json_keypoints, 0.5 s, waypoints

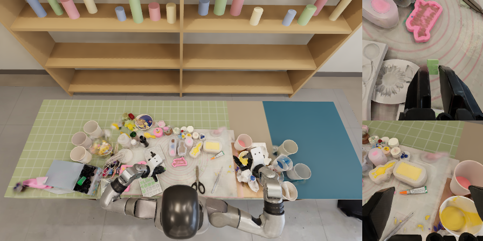R 232 -279 210, 73 31 -61, 35 -93 -5, 81. L 189 95 57, 20 -65 -74, -82 -52 24, 11. Camera -11 6 1024, 45 0 -89, 1 -100 1
{"right": {"points": [145.0, -315.7, 283.2, 214.6, -231.6, 212.2, 250.2, -326.4, 207.2]}, "left": {"points": [165.0, 173.1, 144.9, 176.3, 87.4, 60.3, 201.5, 103.4, 53.1]}}

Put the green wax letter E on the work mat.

{"right": {"points": [145.0, -315.6, 283.3, 214.5, -231.5, 212.2, 250.3, -326.2, 207.3]}, "left": {"points": [175.2, 89.6, 146.3, 158.3, 1.4, 66.1, 177.4, 4.5, 61.2]}}
